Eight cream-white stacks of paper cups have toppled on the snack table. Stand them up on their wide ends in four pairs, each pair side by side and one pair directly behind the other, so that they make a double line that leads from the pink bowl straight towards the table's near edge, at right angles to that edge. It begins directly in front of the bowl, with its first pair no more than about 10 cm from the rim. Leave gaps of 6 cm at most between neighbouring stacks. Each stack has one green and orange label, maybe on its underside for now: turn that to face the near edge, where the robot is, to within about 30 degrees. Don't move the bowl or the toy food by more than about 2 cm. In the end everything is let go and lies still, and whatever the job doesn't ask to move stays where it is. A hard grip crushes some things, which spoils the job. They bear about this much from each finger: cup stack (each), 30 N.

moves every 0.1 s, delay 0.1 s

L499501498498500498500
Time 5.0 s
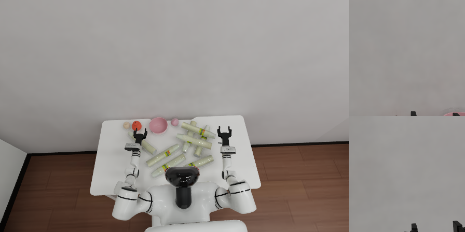C558 R585802409504490599600502496060e580768295 L436813413506510599600501494060e434766294

L498501496496500497500
L495502493493500496500
L494503492491499494500
L492503489488498493500
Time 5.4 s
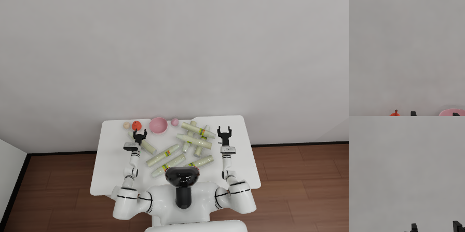C558 R585802409504490599600502496060e580768295 L435814411507519598600493494060e430766288

L493503488486498491500
L493502487486498491500
L494503487486497492500
L496502487485496492500
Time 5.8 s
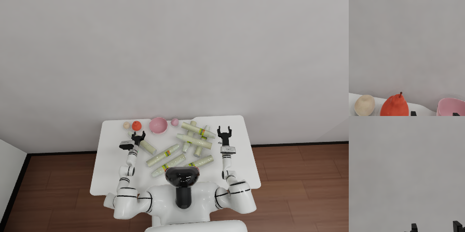C558 R585802409504490599600502496060e580768295 L433816406507537593598479501060e424765280

L497501488485495491500
L499499489485494492500
L500500488485494493500
L505499488486493493500
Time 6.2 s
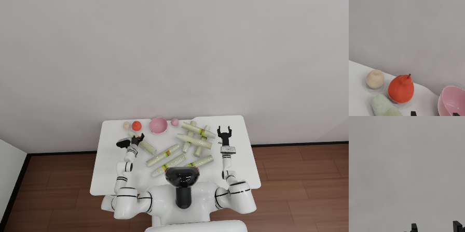C558 R585802409504490599600502496060e580768295 L432817401505556582593468516060e423765280

L507499488486492493500
L510500487486492493500
L511500486486491494500
L513501485487491495500
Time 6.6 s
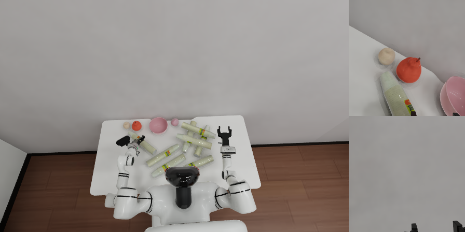C558 R585802409504490599600502496060e580768295 L434818395502572569586464536060e426765285

L515501485487491495500e502496521
L515502483487490496500e500494524
L514501484487491498500
L515503484488491497500
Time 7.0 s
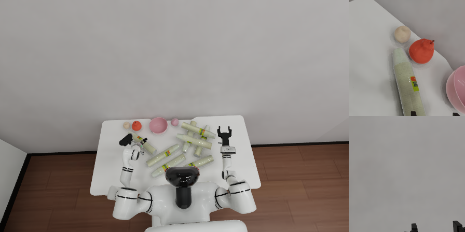C558 R585802409504490599600502496060e580768295 L440819387498584554576466555060e428764293

L515503487490492497500
L512503488492493498500e500493518
L510502491494494499500e495492515
L506502493495497500500
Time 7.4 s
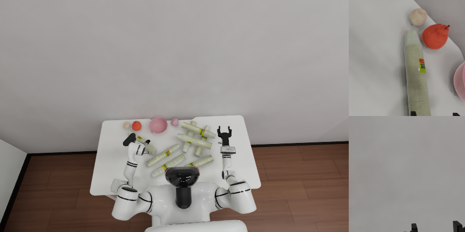C558 R585802409504490599600502496060e580768295 L445820382496590543568471568060e431763300

L505501495496497500500
L505501495496497499500
L506501495496497499500e497494510
L506502495496497499500e495493510
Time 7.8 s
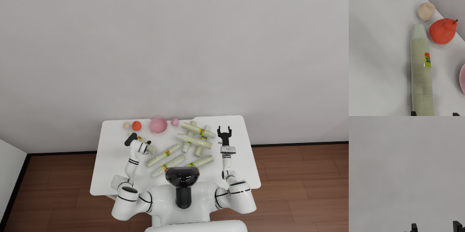C558 R585802409504490599600502496060e580768295 L448821380496593537563474573060e431761304

L503501496497498500500
L502500497
L501500499
hold
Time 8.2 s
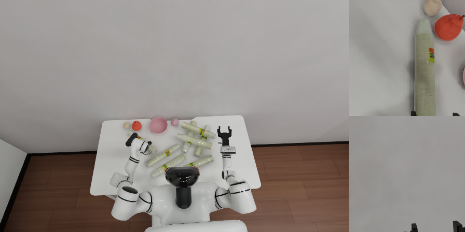C558 R585802409504490599600502496060e580768295 L448821379495594535562476575060e430759306

hold
L499505506498500502500
L497510512496501503500
L494516519496501504500
L491522522495500505500
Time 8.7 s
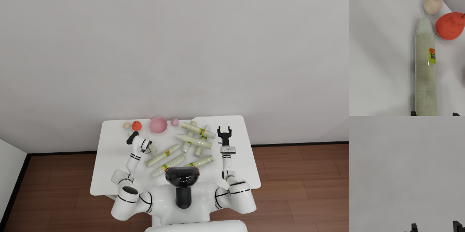C558 R585802409504490599600502496060e580768295 L447825383492595530563481575060e432757311

L492527520496500504500
L494529517497500503500e510486519
L496529511e508490514
L496525509
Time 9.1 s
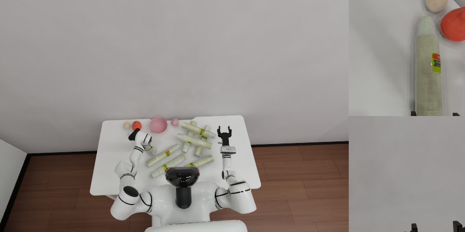C558 R585802409504490599600502496060e580768295 L444837390488596526564488576060e437752319

L496521506
L500519504
L500513504
L501509502
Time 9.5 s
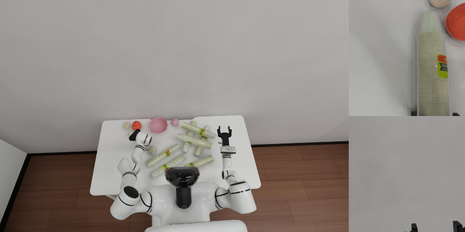C558 R585802409504490599600502496060e580768295 L443844392487596525564488576060e440751321

L501504501500500500494
L501502500500500499494
L501500500500500499488
L500500500500500500488
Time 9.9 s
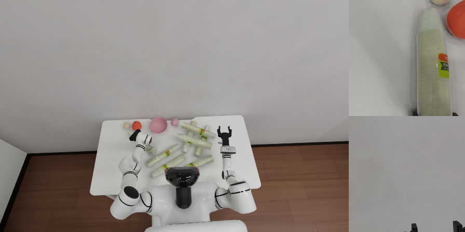C558 R585802409504490599600502496060e580768295 L443846392488596525564488576052e441750322

L500500500500500500488
L500500500500500500488
L500500500500500500488
L500500500500500500488
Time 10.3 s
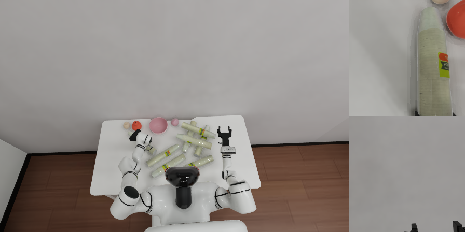C558 R585802409504490599600502496060e580768295 L443846392488596525564488576047e441750322

L500500500500500500494
L500500500500500500494
L500493500500500500494
L500485500500500500504
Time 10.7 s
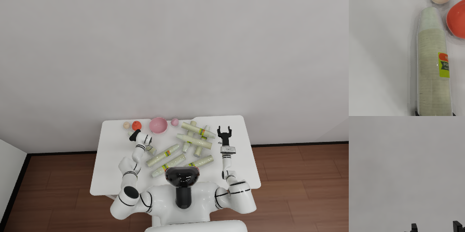C558 R585802409504490599600502496060e580768295 L444845392488596525564488576047e440750322

L499474502
L498467501
L498465501e483493502
L499466501e485491504
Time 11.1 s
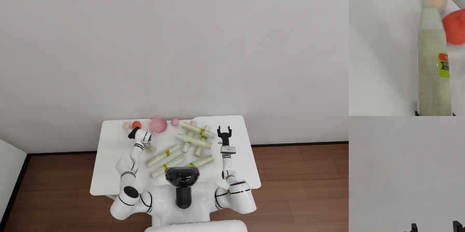C558 R585802409504490599600502496060e580768295 L444833392488596525564488576047e436749321

L498480501
L499493501
hold
hold
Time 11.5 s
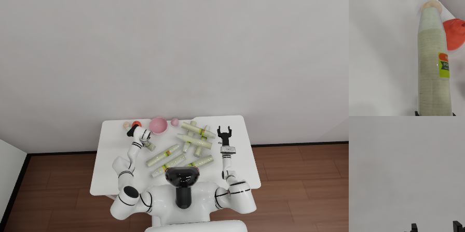C558 R585802409504490599600502496060e581768295 L443828392488596525564488576047e433748322

hold
R497500500499497501500 L501498499502502500500
R493501499499495501500 L502497498504503499500
R489502498498491501500 L503497495507506499500
R485502499498489502500 L504496493509508499500
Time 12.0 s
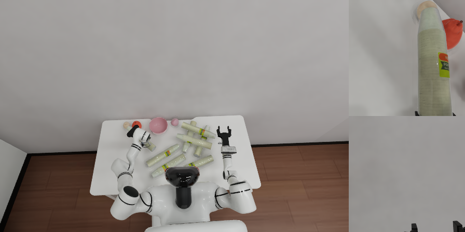C558 R582802409496491600600504504060e584767294 L444826391490594532568483571047e430751317

R483501498497486501500 L507494492510509498500
R477501498496483501500 L508492492512511498500
R476499497496483501500 L508492492513512498500
R473499497496483501500 L509493491513512498500
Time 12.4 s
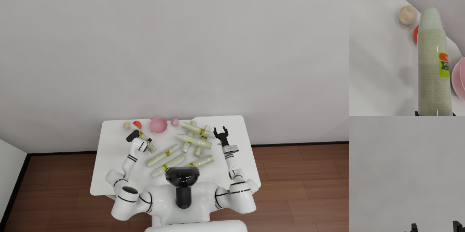C558 R574802408475496597596508525060e592764295 L448823388499588548578471556047e423757303

R470495497495482501500 L509492493514512498500
R469492496494482501500 L510492494514513498500
R469490496494482500500 L510493494513513498500
R467489496493482499500 L510493494513512498500
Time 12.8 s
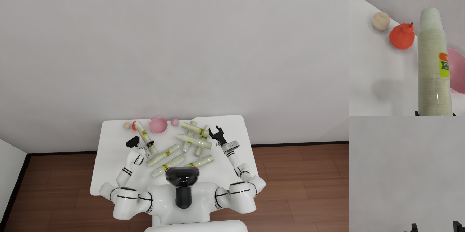C558 R562800406451503587586514548060e601758298 L453820386511576563585460533047e416760288

R466487496493483498500 L509493495513512498500
R466486495493484498500 L509493495513512498500
R478491496496490499500 L505495496508507499500
R479490496496490498500 L505497496507506499500
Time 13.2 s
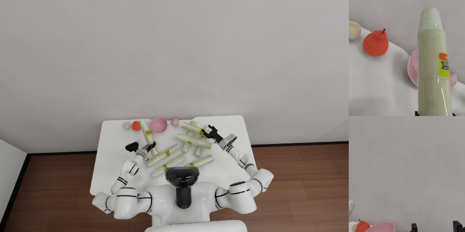C558 R550794404435511575575518563060e608749303 L456818384523565572588455513047e412758278

R471490495493487498500 L509493497510510499500
R476488498496489499500 L505496496507507499500
R477490496496490498500 L504496496508507499500
R472489494493488498500 L508494495511510499500
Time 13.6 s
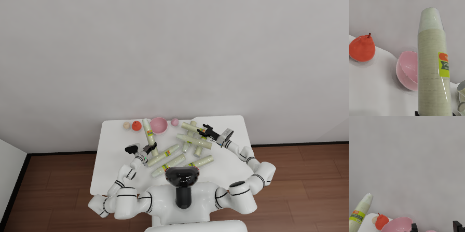C558 R540791402424519563565523572060e611742310 L460815384533555577588453496047e408755274

R474487496495489498500 L505496495508507499500
R474488496496490497500 L504496496507507499500
R470488494494489498500 L507494496509509499500
R470487494495489498500 L505494496509508499500
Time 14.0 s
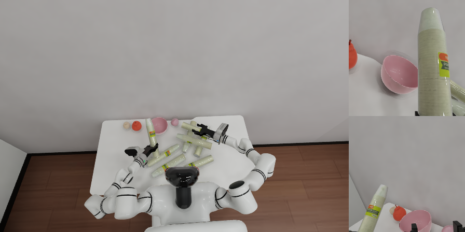C558 R528786400416525548554530579060e610733318 L462813382543545579586454480047e405752274

R471489493496489497500 L506494496509508499500
R469488493495490496500 L507494496509508499500
R467486493495490496500 L507494496509508499500
R481492495497494498500 L504496497506505500500
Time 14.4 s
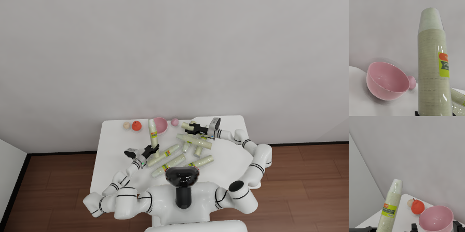C558 R516780397412532534544534583060e606725327 L465810380552534578582456464047e403751276

R481494494497494498500 L504496497506505500500
R474493492495493496500 L506494496508508499500
R465486491496492496500 L507493495509509499500
R479492494498495497500 L505495497506505499500
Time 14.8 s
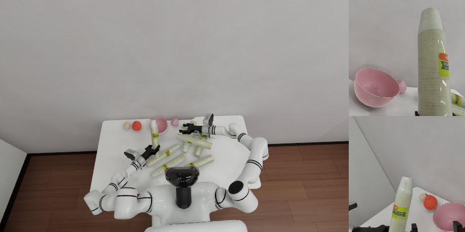C558 R505777394410538523538538584060e601719333 L467808378559526576578460452047e404751279

R480494493498496497500 L506496497506505499500
R474494491496495495500 L508494495508508499500
R468489489496493496500 L508493496508508499500
R480493493498496497500 L506495498506505499500
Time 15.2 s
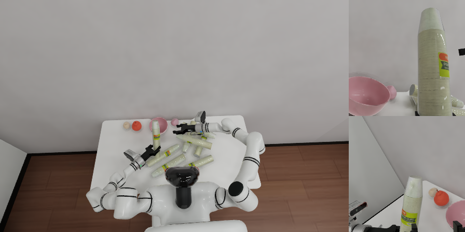C558 R495773390411543515534540585060e595713337 L468807377566518573573464442047e405752282

R485497494498497497500 L506496497505504499500
R485497494498497497500e491498504 L505496497505504499500
R484495495499497497500e492500504 L505496497505504499500
R487495497499498498500 L505497498504504499500
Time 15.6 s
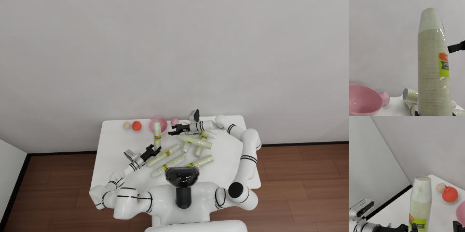C558 R489772388413547511533542585060e590710340 L470805376570513570570468436047e407753284

R489495498 L504498498503503499500
R491497498499498499500 L504498499502502499500
R493499497 L504498498502502499500
R494499497 L504497498502502499500
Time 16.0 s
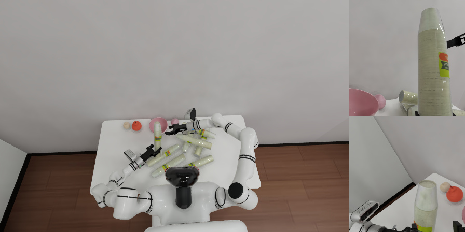C558 R485770387413548508531542585060e587708341 L470805375572510568568470433047e408754286

R494499497499499499500 L503498498502502499500
R493499497499498498500 L503497499502502500500
R496500499e497504501 L503498499
R499501499e501506499 L503499499
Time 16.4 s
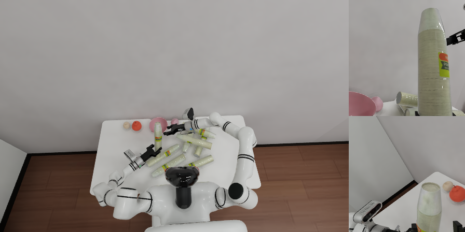C558 R483770385414550506531542585060e585708341 L471804375574508567566471431047e409755287

hold
hold
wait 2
R494503501499500501500
R488507503
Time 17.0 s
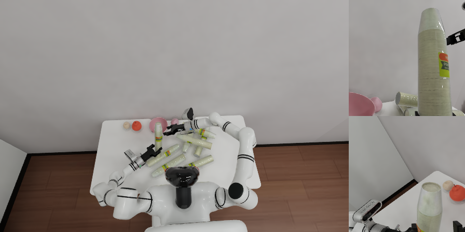C558 R483770386413550506531543585060e584710342 L471804375574508567566471431047e409755288

R482510503
R481509502
R485508501
R489507502
